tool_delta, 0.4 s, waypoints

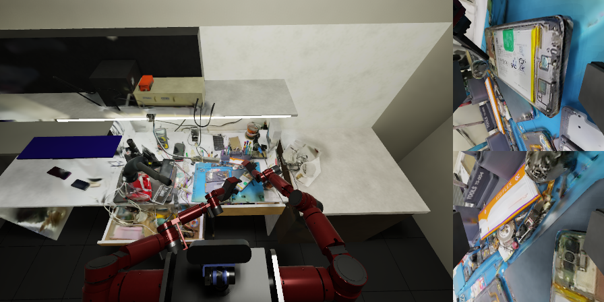R 134 1121 779, -20 67 72, 62 65 -43, 77. L 57 1132 641, 56 61 56, -43 79 -44, 78. Camera 1186, -1 77 64, 100 1 0

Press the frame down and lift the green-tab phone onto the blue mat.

R500500500500500500501 L501499504
